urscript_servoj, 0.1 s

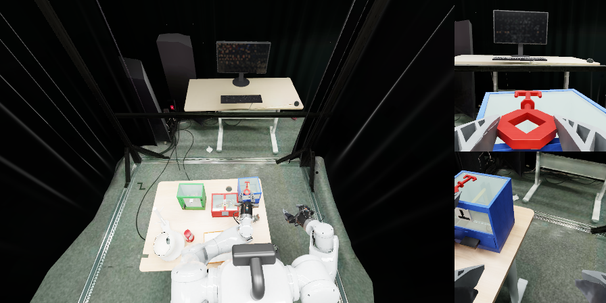R joints -117 -78 123 -135 -1 49 49, 361 -294 241, 78 24 -57, 30 -96 0, 79. L joints 63 -79 -14 -74 -29 -17 57, 514 -62 170, 99 -13 -1, -13 -99 1, 42. Camera -57 72 1274, 64 -1 -77, -3 -100 -1
servoj([-2.0495, -1.3664, 2.1553, -2.3518, -0.0200, 0.8584, 0.8513]) # right
rq_move(0) # right
servoj([1.1008, -1.3866, -0.2430, -1.2949, -0.5123, -0.2967, 1.0025]) # left
rq_move(119) # left

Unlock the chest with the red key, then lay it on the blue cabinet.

servoj([1.1043, -1.3953, -0.2401, -1.2713, -0.5098, -0.3127, 0.9954]) # left
rq_move(255) # left
